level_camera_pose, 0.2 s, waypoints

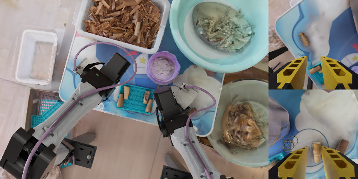R 153 939 39, 25 90 36, 81 1 -58, 31. L -116 891 97, -15 98 13, 68 0 74, 33. Camera 963, 0 100 9, 100 0 0
R538735260525590536581501442031 L471723274485598513568500574033

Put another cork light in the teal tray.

R539736258525591535582499443031 L466723274488599505547501588034
